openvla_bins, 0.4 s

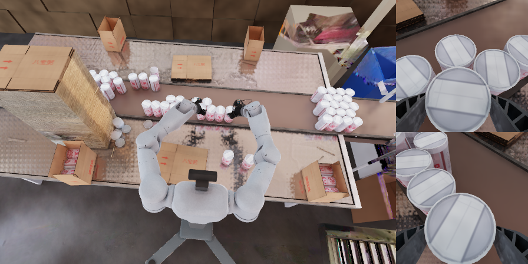R 225 -141 1462, -46 -8 89, 73 -60 33, 63. L 24 -159 1464, 38 -11 92, 79 54 -27, 63. Camera 1365, 1 -46 -89

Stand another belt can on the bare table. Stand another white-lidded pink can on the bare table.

150 149 93 128 127 128 70 106 149 94 128 133 138 68
